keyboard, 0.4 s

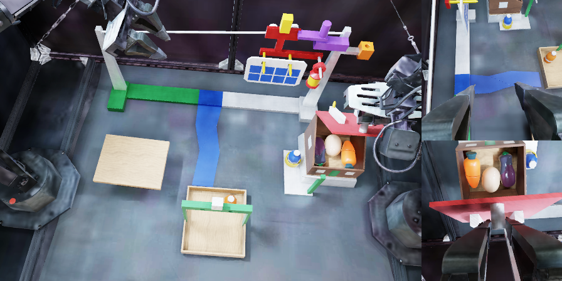R 327 587 337, 0 99 11, -99 -1 12, 13. L -84 520 469, 76 65 -7, -8 -1 -100, 41. Camera 838, 2 90 44, 100 -2 0

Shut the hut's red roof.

R> a3 f55 s31 i4 l1 x7
